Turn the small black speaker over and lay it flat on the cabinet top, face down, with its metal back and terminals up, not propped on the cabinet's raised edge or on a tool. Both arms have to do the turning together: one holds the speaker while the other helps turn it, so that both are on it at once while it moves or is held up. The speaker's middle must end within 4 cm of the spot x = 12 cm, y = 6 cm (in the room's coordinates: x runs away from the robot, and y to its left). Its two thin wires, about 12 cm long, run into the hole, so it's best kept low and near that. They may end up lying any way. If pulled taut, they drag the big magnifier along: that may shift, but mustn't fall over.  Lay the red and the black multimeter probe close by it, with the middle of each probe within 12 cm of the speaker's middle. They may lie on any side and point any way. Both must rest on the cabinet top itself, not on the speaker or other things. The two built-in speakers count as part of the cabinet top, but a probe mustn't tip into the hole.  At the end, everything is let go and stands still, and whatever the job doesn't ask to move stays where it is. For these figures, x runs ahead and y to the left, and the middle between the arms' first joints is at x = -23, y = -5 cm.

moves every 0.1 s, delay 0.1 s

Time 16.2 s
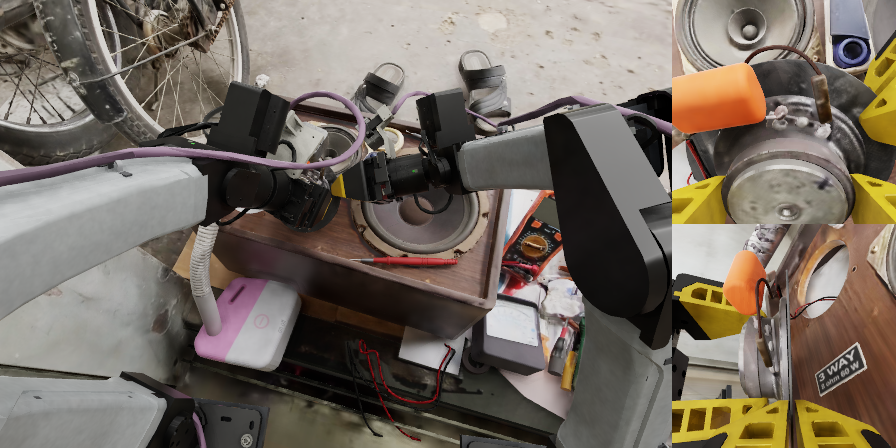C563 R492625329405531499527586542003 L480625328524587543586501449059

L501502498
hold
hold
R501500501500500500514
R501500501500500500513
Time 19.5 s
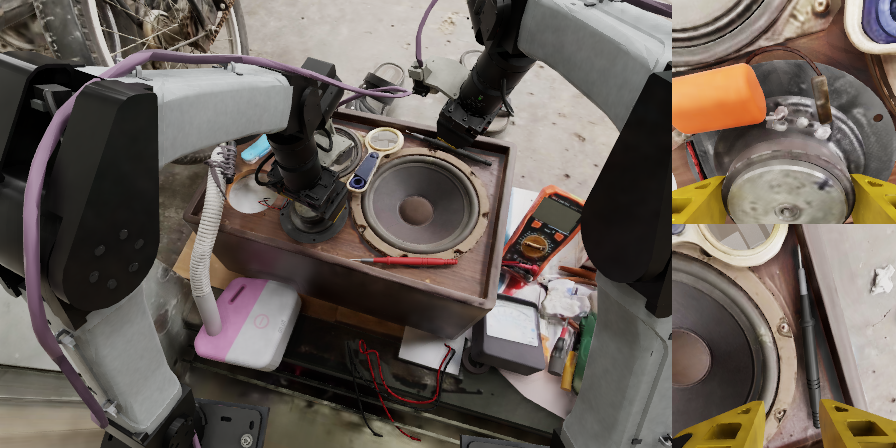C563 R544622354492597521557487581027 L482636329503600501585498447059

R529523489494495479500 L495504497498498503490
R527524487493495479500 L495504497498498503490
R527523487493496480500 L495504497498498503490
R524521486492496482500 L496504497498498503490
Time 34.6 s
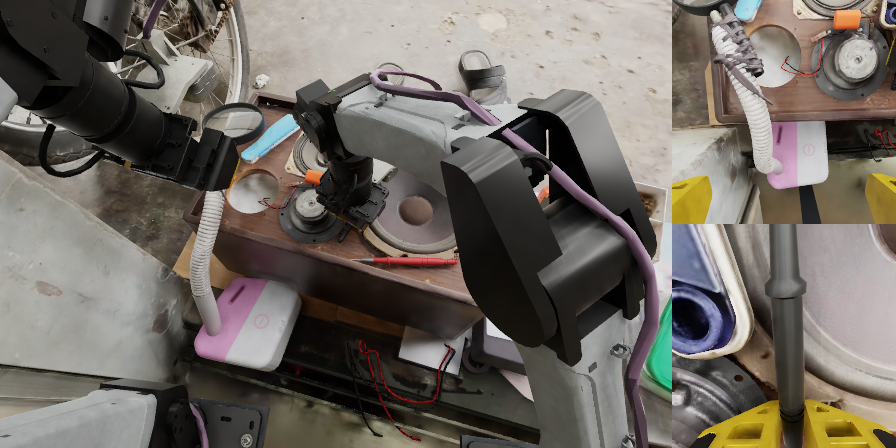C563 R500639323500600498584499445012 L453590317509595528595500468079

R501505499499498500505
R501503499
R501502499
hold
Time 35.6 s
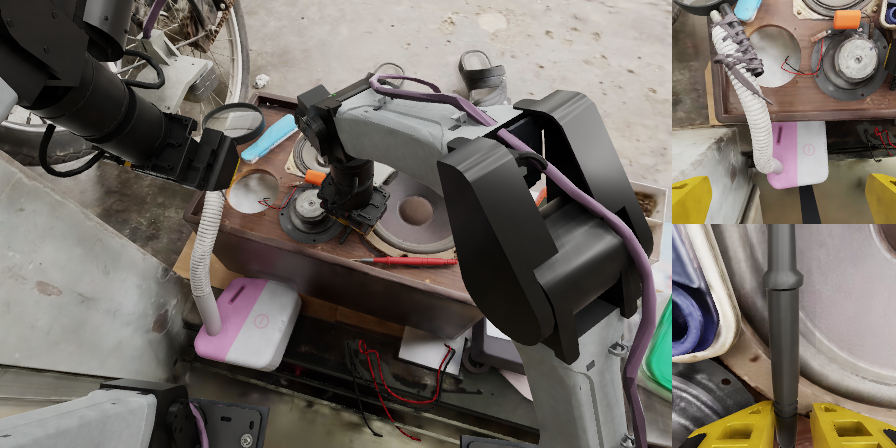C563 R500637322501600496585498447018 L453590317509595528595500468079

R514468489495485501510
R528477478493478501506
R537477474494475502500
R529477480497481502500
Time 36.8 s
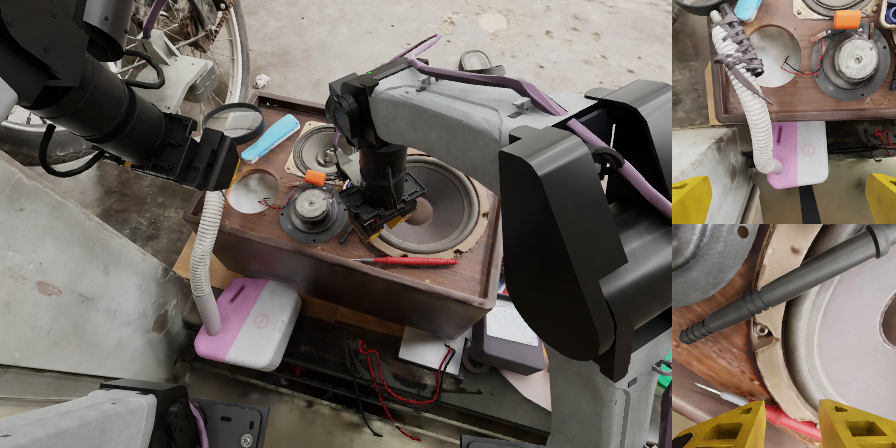C563 R511632316503599487574507567027 L453590317509595528595500468079

R509485492501435508500
R517484487500451507500
R522483484499467506500
R515481492501479505500
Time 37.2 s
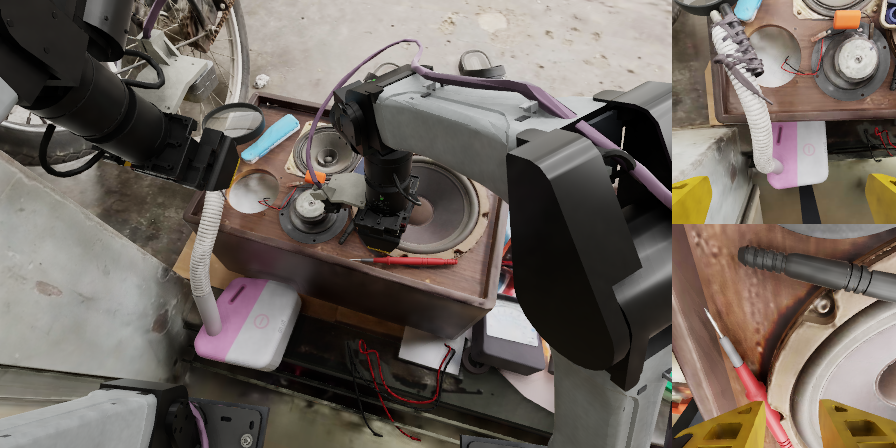C563 R515633312504599485527514595027 L453590317509595528595500468079

R513483495502485505500
R510485493501488505500
R511486491501490504500
R510485494501492504500
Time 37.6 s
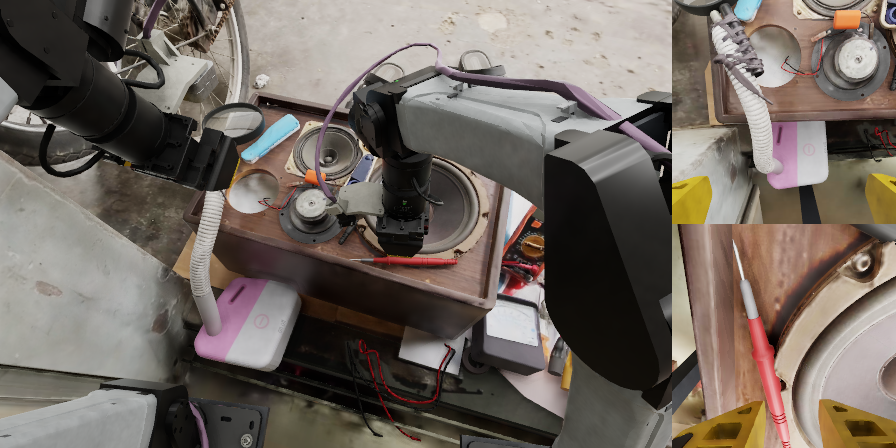C563 R520632310504599484514516598027 L453590317509595528595500468079

R507485496502493504500
R506485496502494504500
R506486495501494504500
R507486495501495504500
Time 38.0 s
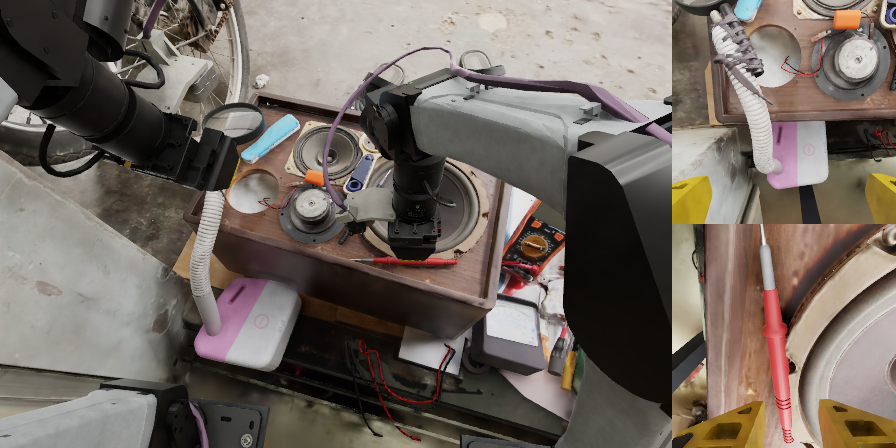C563 R522631308504598483507517598027 L453590317509595528595500468079

R505486496501496504500
R502486497502498504500
R500486498502499503500
R499486499502500503500
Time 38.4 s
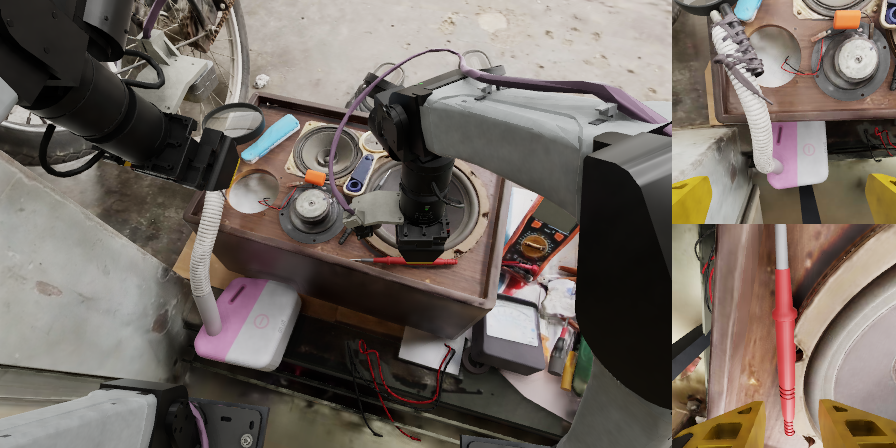C563 R524631308504598483503517598027 L453590317509595528595500468079

R498487499502500503500
R498487499502500503500
R499488499501500503500
R500492498
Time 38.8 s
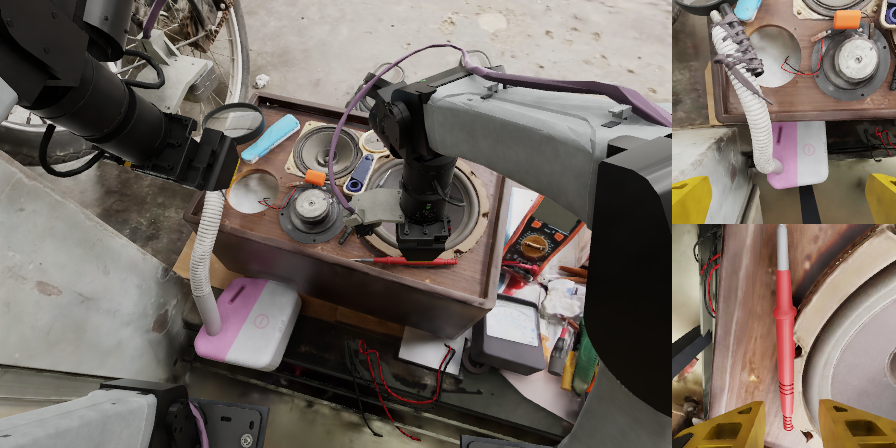C563 R523629308502599485503515599027 L453590317509595528595500468079

R501497497
R500500498
hold
hold
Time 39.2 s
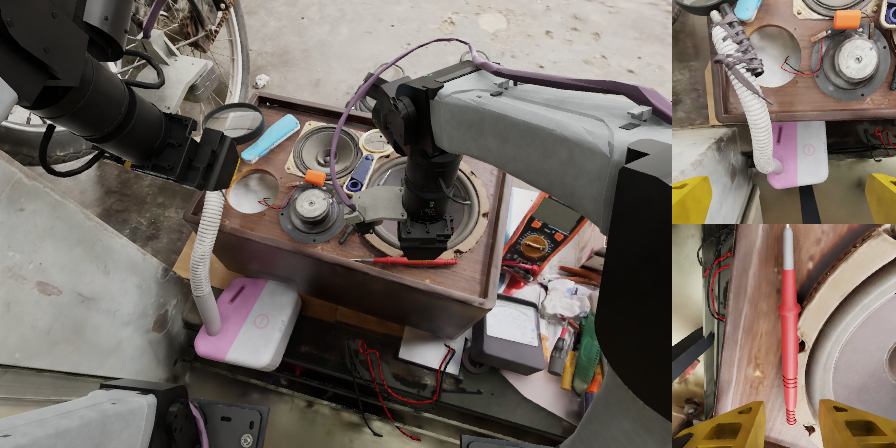C563 R524628307501599484503516599027 L453590317509595528595500468079

hold
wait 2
R498509502499501500494
R497517503498501500494
R497523502
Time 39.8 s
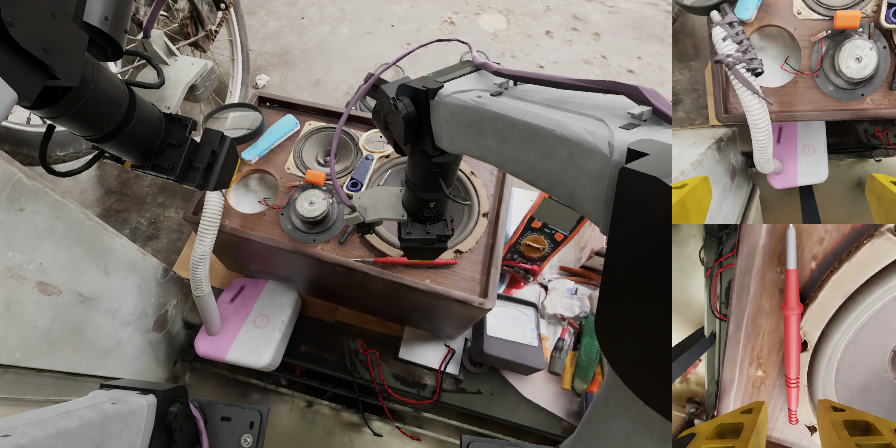C563 R523628307501599484503516599022 L453590317509595528595500468079

R498527501
R498522500
R499521498
R499520497
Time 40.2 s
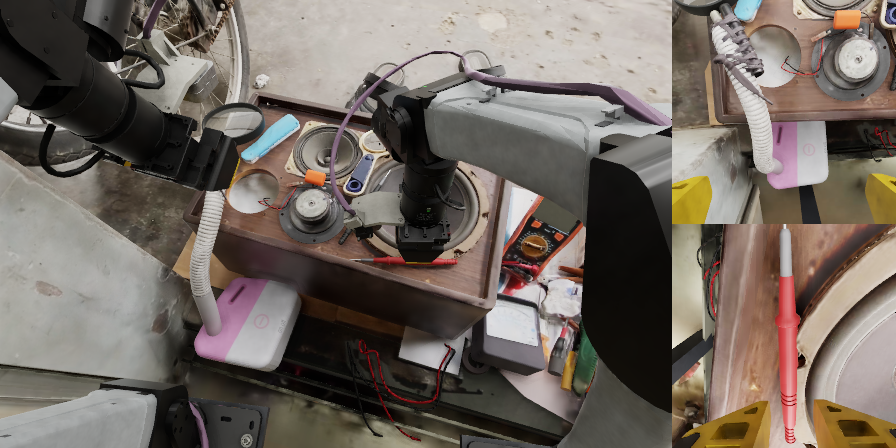C563 R523632308501599483503517599022 L453590317509595528595500468079

R500519496
R501519496
R500518497
R500518496
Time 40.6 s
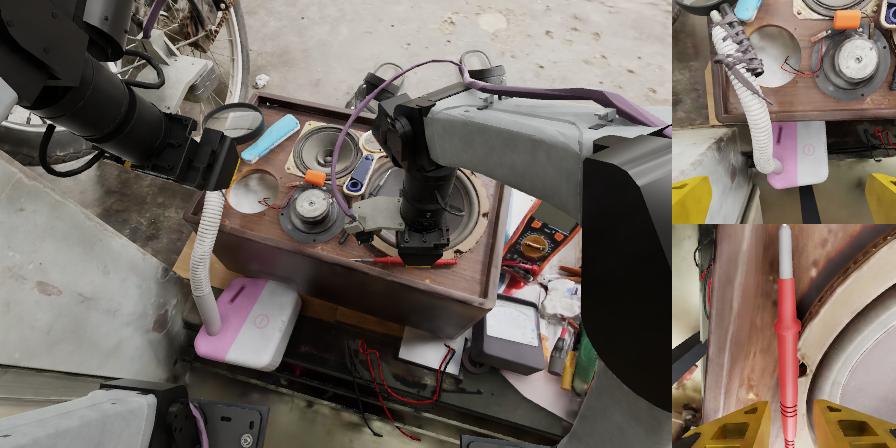C563 R523635307500599484503516599022 L453590317509595528595500468079

R500519495
R501519495
R501519496
R500516497
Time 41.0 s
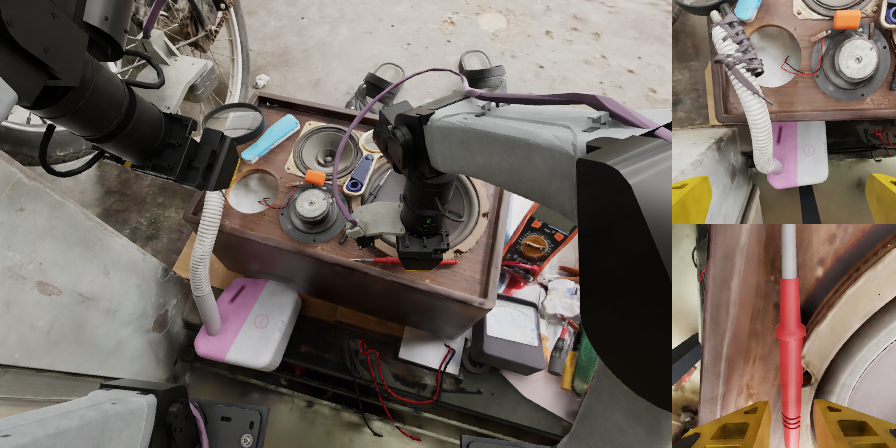C563 R524637306500599483503517599022 L453590317509595528595500468079

R500514497
R500512497
R500511497
R500511497
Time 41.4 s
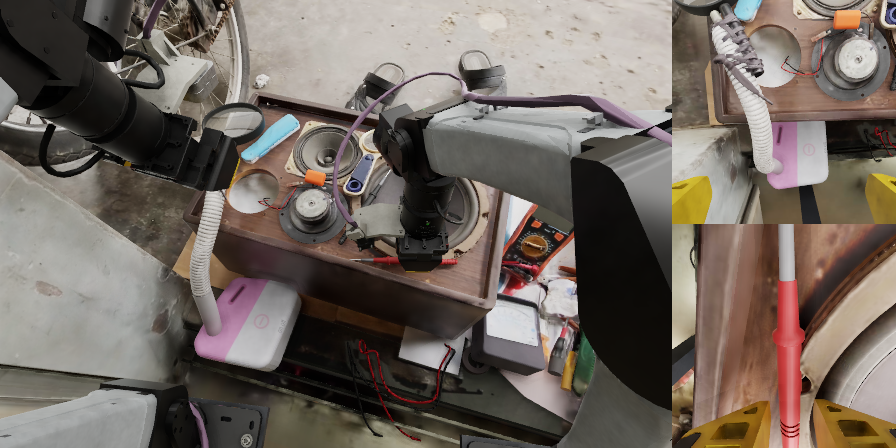C563 R524638306500599484503516599022 L453590317509595528595500468079

R500511497
R501510497
R500506497
R500502499
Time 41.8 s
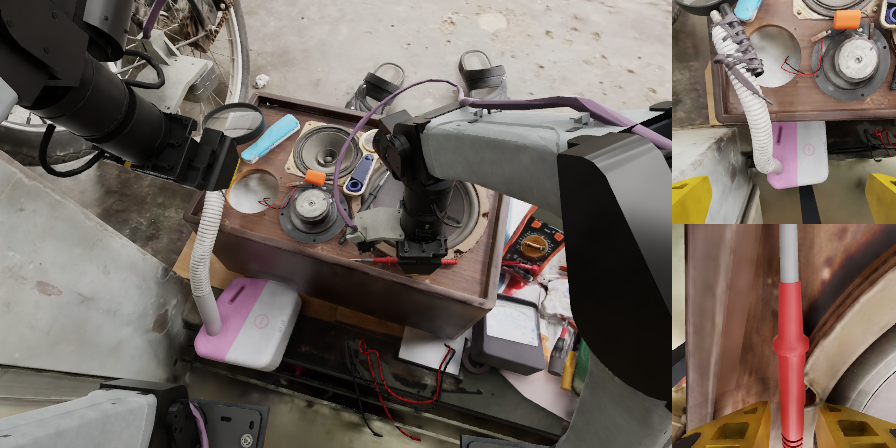C563 R524640306501598482503518598022 L453590317509595528595500468079

R500502499
R500502499500500500485
R500502499500500500485
R500502498500500500493
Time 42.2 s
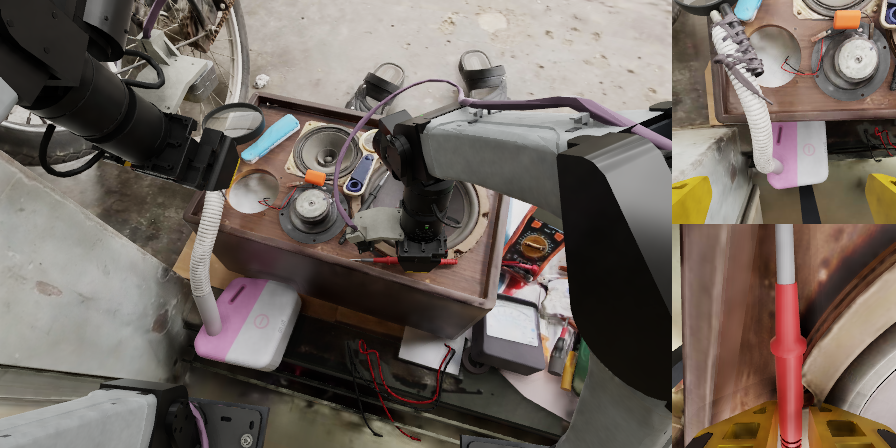C563 R524640306501598483504517598012 L453590317509595528595500468079

R500501498500500499495
R500501499500500499495
R500501499500500500495
R500495500
R500489500
R500483501504500499490
R500476502509500499490
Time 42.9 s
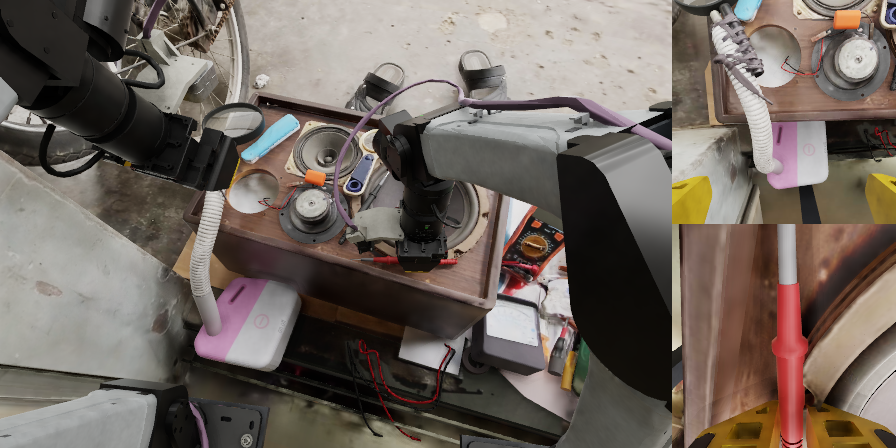C563 R524640306501598483504517598012 L453590317509595528595500468079

R500470503514500499490
R501464506518500499490
R490470521516500499490
R480480532511500499490
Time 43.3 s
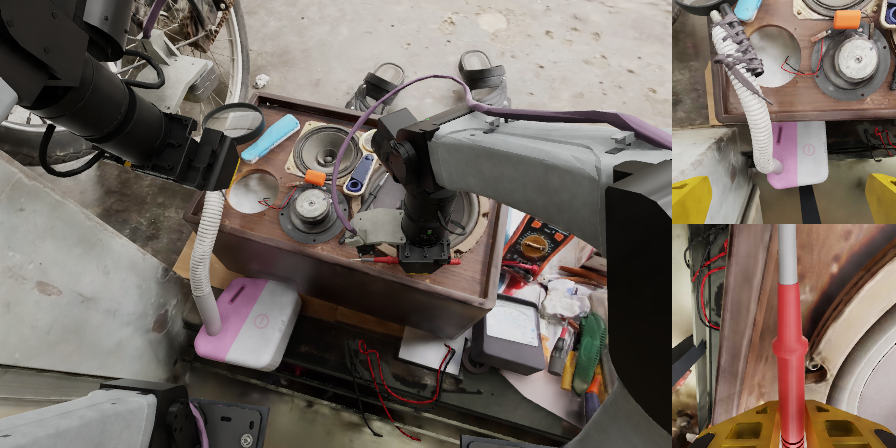C563 R523633305501600492504507600012 L453590317509595528595500468079

R474488539507500499490
R479492533504501499490
R491493518502523498490
R500492507501545498490
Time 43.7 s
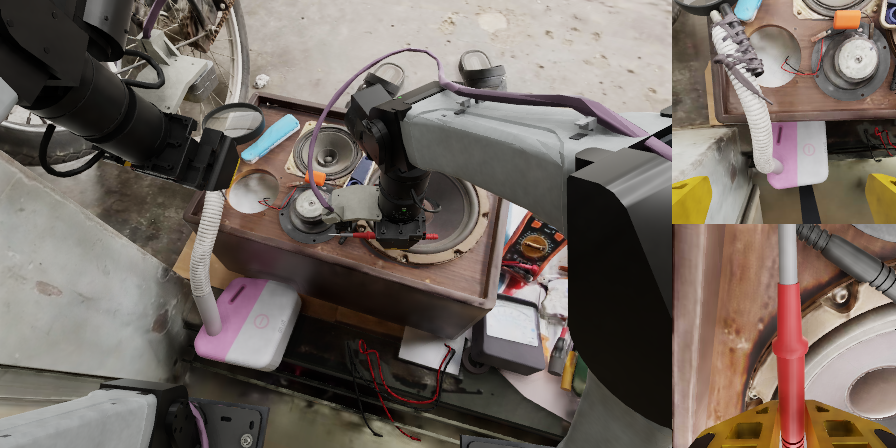C563 R516633314500600497507503600012 L453590317509595528595500468079

R502491504501563498490
R501491505502573498490
R501491506502578498490
R501491507502580498490
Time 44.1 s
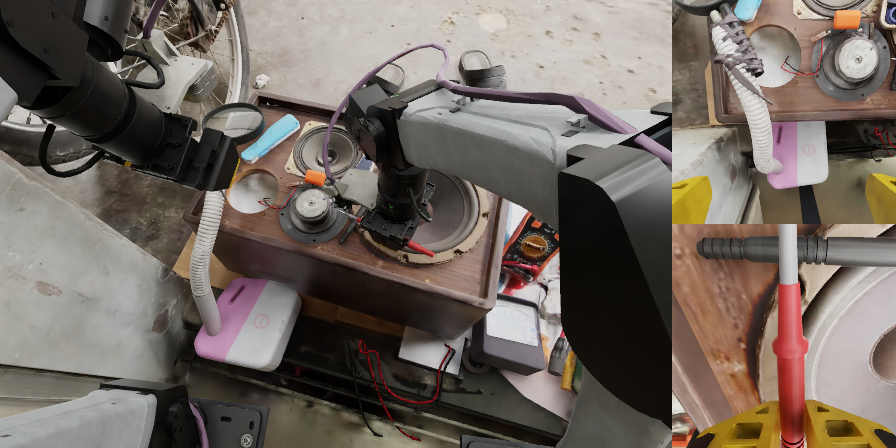C563 R516633313501600496564503576012 L453590317509595528595500468079

R501491507502581498490
R501491507502581498490
R500491508503582498490
R500491508503582498490
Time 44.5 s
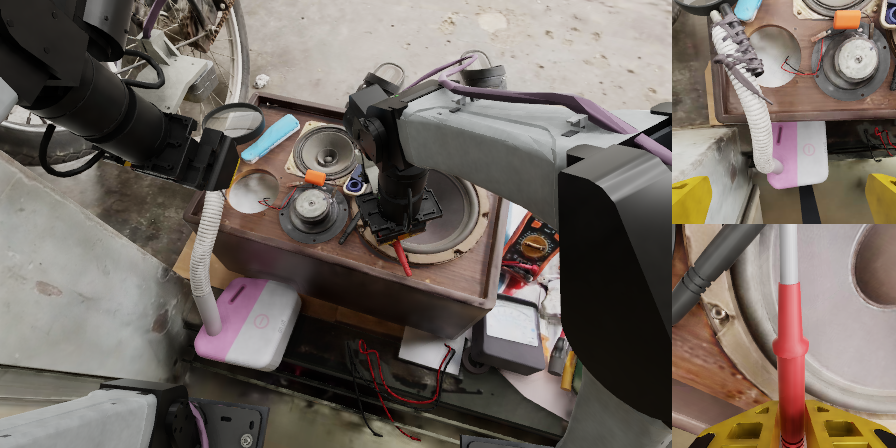C563 R516633312500600495599500510012 L453590317509595528595500468079

R494493515503563498490
R489495520503543499490
R486497523503527499490
R486497521503517499490
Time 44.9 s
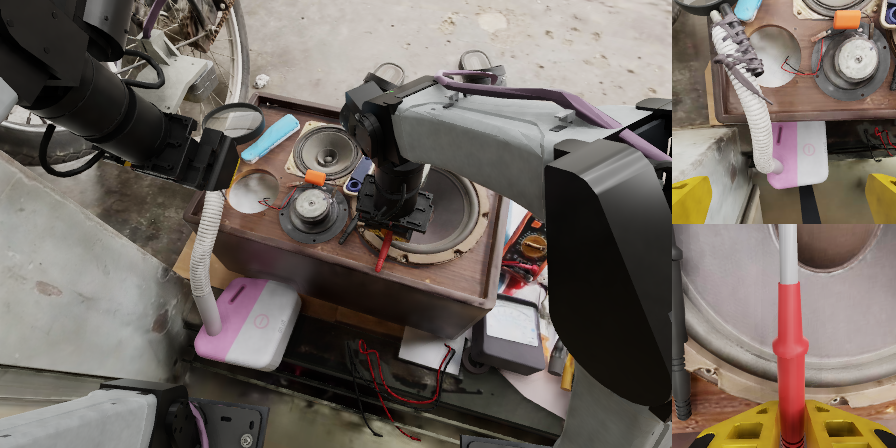C563 R513634316500600495591498460012 L453590317509595528595500468079

R489496517503511499490
R491494515503508499490
R493494513503506499490
R494494513503505499490
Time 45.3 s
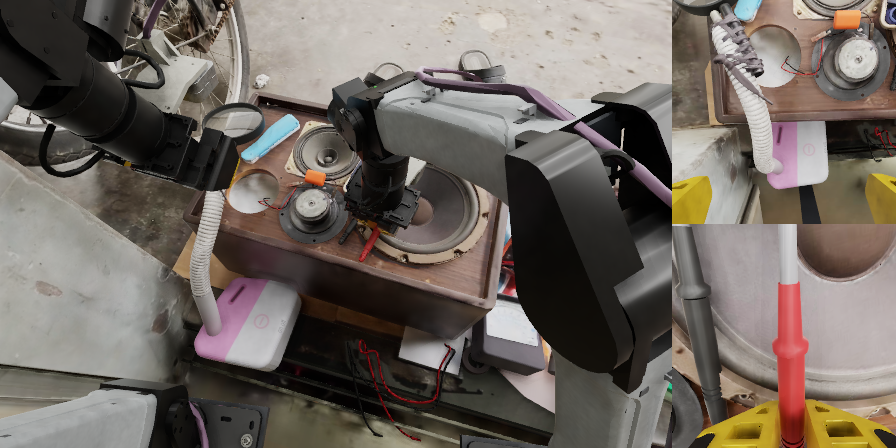C563 R510635319500600495587498451012 L453590317509595528595500468079

R494494513503505499490
R493494514503504499490
R495494512503503499490
R496493509503502499490
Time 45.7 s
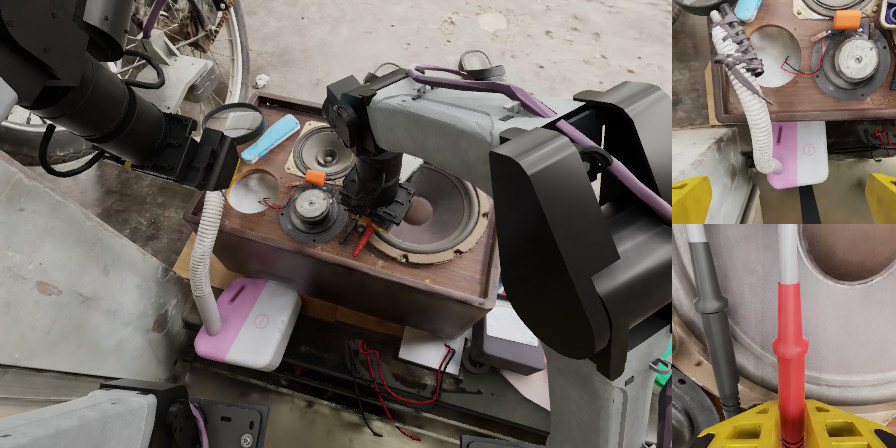C563 R508636321500600496585498447012 L453590317509595528595500468079

R499492507
R499492507
R499492508
R499492508
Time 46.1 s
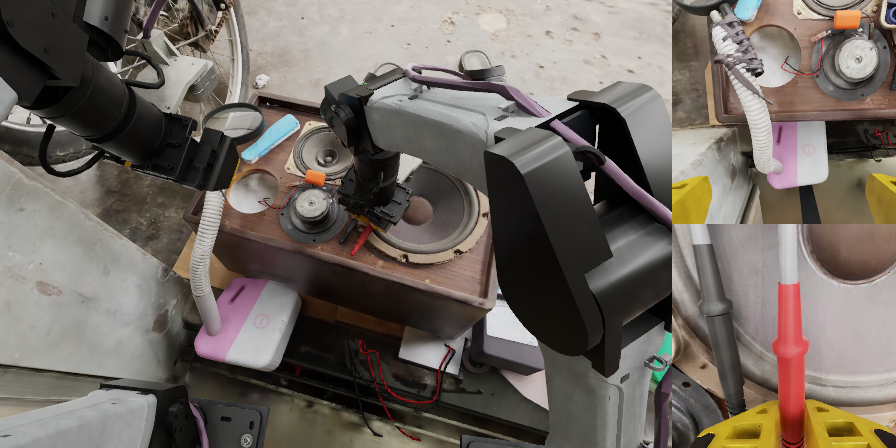C563 R508636321500600495584498446012 L453590317509595528595500468079

R499493507
R501496504
R502499502
R502500501
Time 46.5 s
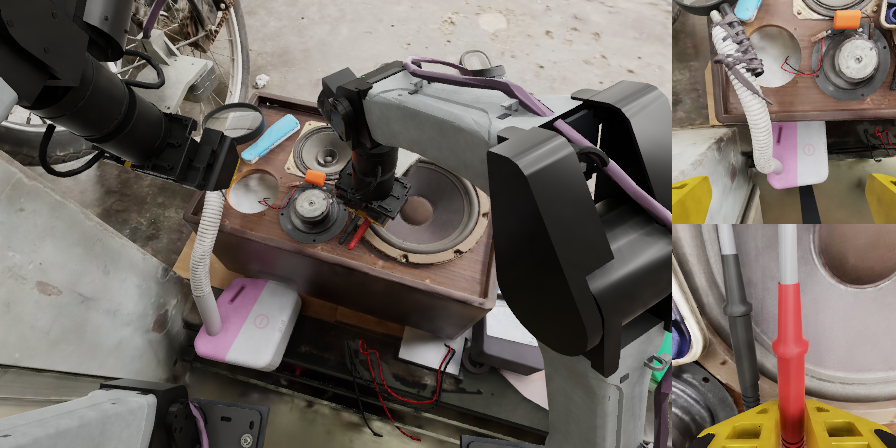C563 R507634322500600497584499446012 L453590317509595528595500468079

hold
hold
hold
hold
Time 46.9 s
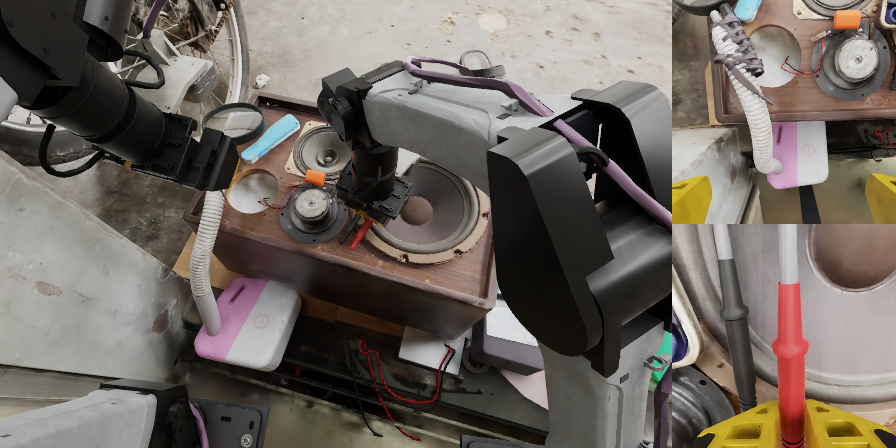C563 R508634322501600498584498446012 L453590317509595528595500468079

R499506501
R498512501
R498516501
R499518501
R500515499
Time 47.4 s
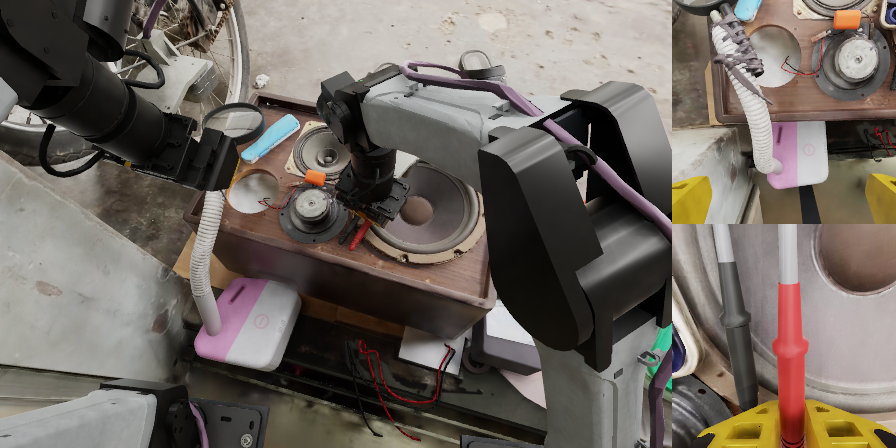C563 R507637323501600498584498446012 L453590317509595528595500468079

R501513498
R501509498
R501506498
R501506498
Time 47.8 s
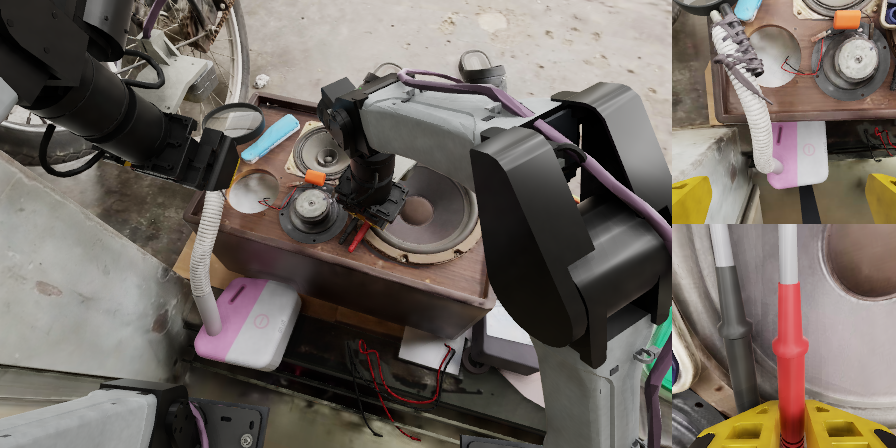C563 R507638323500600498584499446012 L453590317509595528595500468079

R502506497
R502506497499500500514
R501505497499500500506
R501503499
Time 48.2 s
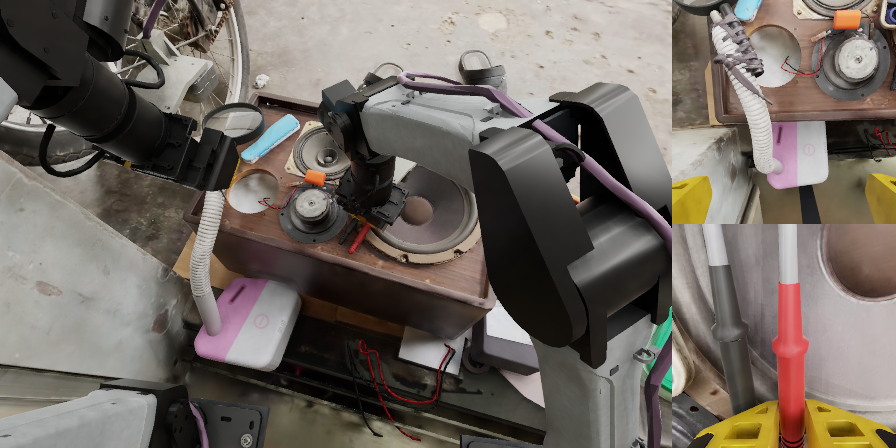C563 R507639323501600498584498446021 L453590317509595528595500468079

hold
hold
hold
hold
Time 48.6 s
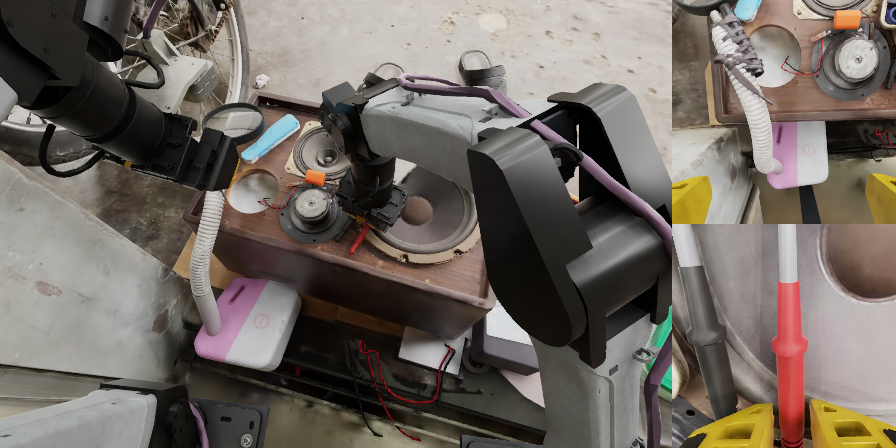C563 R507640323501600498584498446018 L453590317509595528595500468079

R500496499
R500492500
R501473499
R502454499
R511441496503497500500
R521434492506495499500
R534434484508491498500
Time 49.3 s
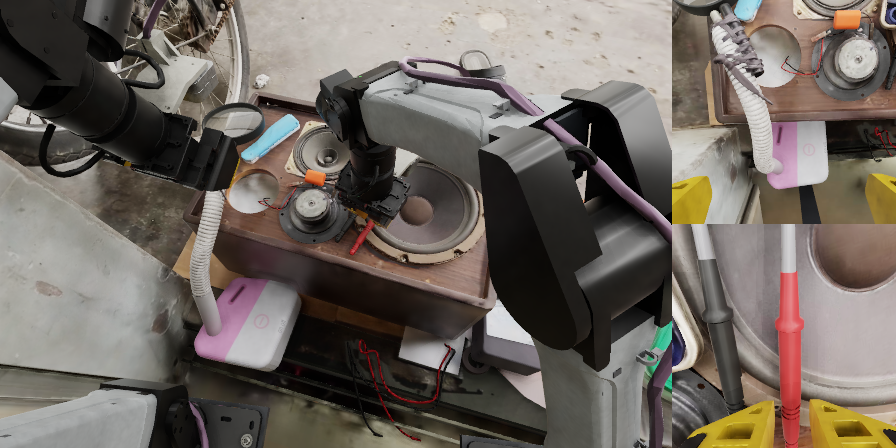C563 R508631322501600498585498448018 L453590317509595528595500468079

R544438482510490496500
R549445480510489494500
R549449481510488494500
R548451481511487494500
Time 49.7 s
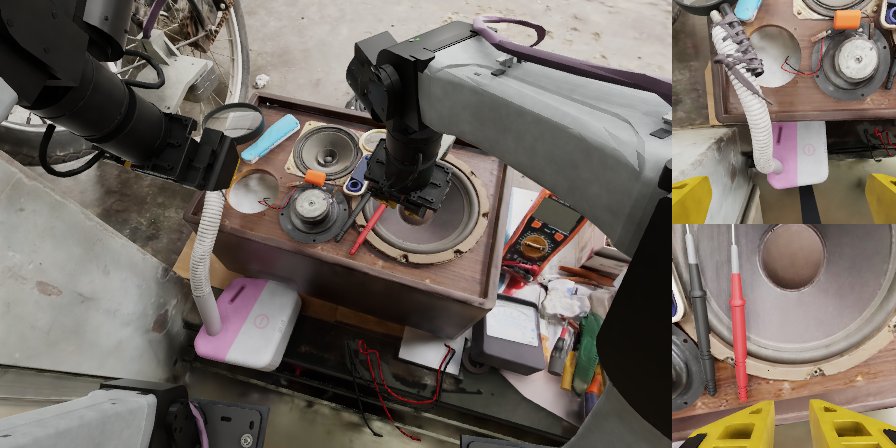C563 R521615316504600506589500454018 L453590317509595528595500468079

R548451481511486494500
R534463487509489495500
R519475494506492496500
R508488498503495497500
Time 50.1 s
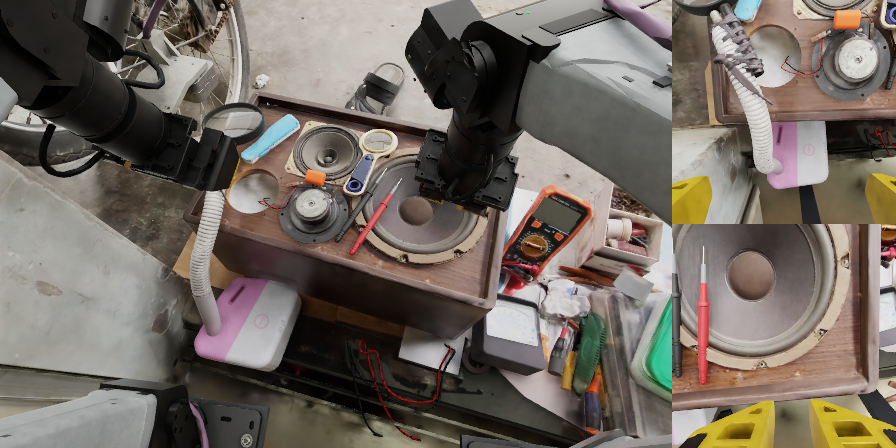C563 R533604312507599515593500462018 L453590317509595528595500468079

R504494498501496498500
R503494499501497499500
R503494499
R502494499
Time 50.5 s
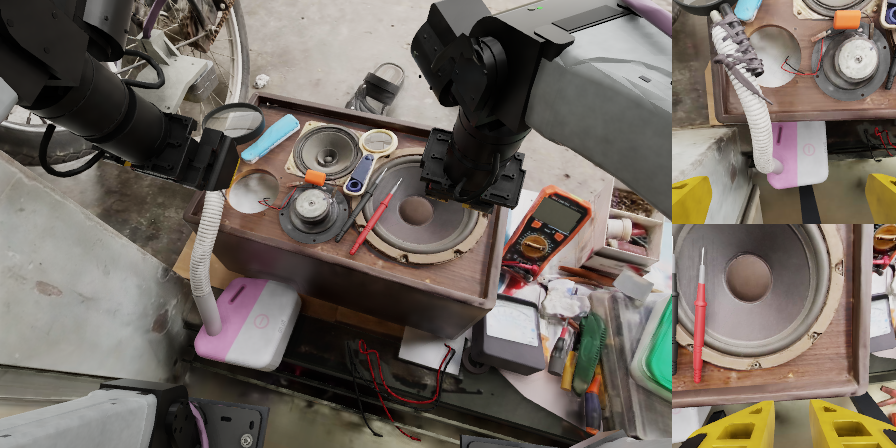C563 R533604312507599515594499465018 L453590317509595528595500468079

R501494500
R501494500
R500494500
R500495501
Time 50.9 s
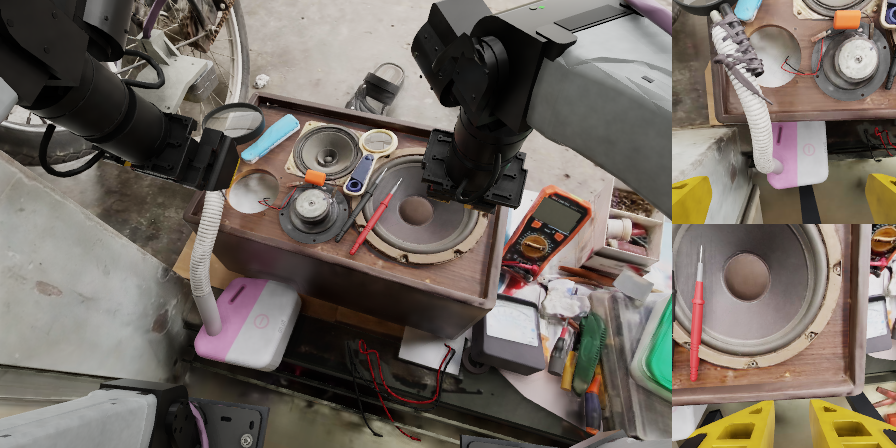C563 R533603311508598516594498466018 L453590317509595528595500468079

R499497501
R499499501
R499499501
hold
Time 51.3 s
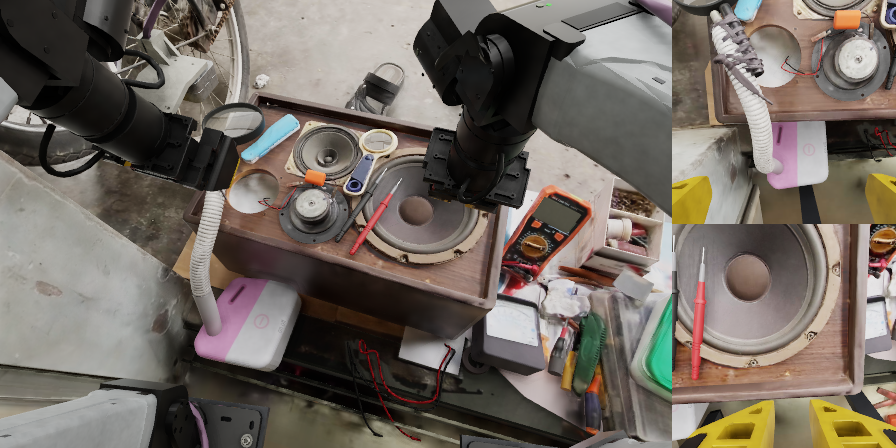C563 R534602311507598516594498466018 L453590317509595528595500468079

hold
hold
hold
hold
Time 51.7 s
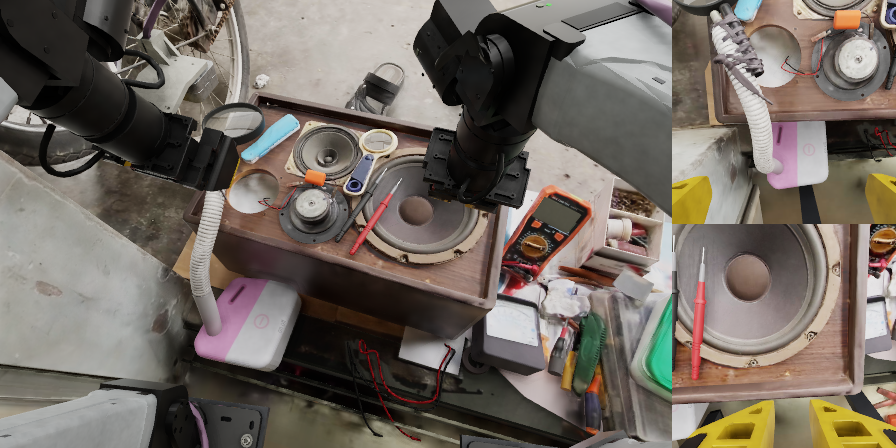C563 R534602311507598516594498466018 L453590317509595528595500468079

hold
hold
hold
hold
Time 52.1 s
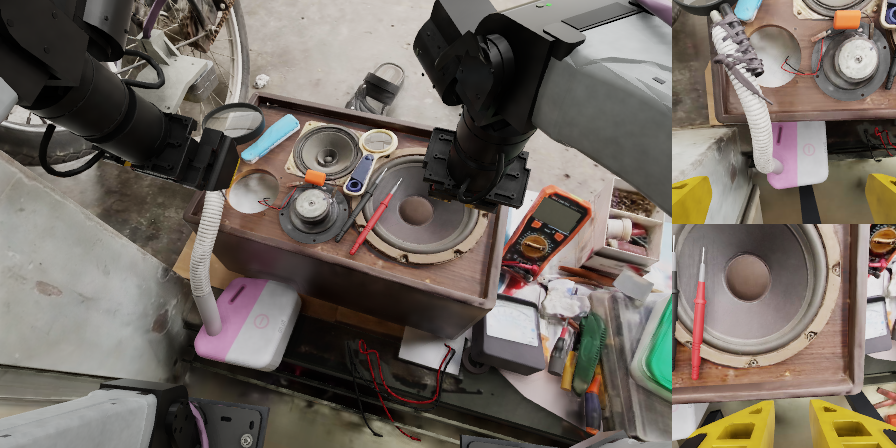C563 R534602311507598516594498466018 L453590317509595528595500468079

hold
hold
hold
hold
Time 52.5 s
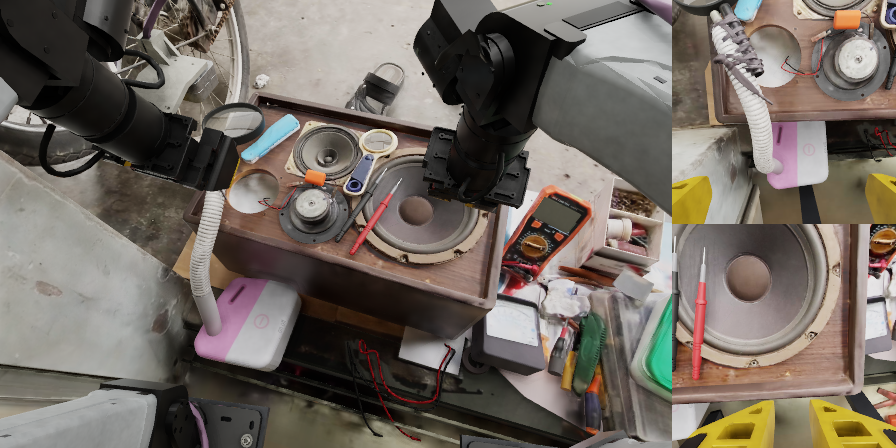C563 R533602311507598516594499466018 L453590317509595528595500468079

done
